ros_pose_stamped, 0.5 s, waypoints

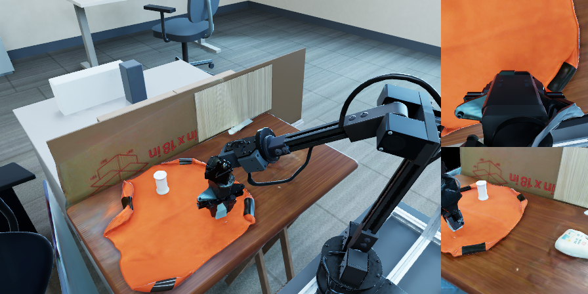R 240 96 38, 20 -2 -98, -26 -97 -3, 24. Camera -97 369 521, 62 -51 -60, -64 -77 -1
pose: {position: {x: 0.2402, y: 0.0958, z: 0.0381}, orientation: {x: -0.987, y: 0.130, z: -0.099, w: 0.003}}
gripper: {position: 0.0235}

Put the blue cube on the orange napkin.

pose: {position: {x: 0.2397, y: 0.0950, z: 0.0232}, orientation: {x: -0.988, y: 0.128, z: -0.087, w: -0.008}}
gripper: {position: 0.0000}
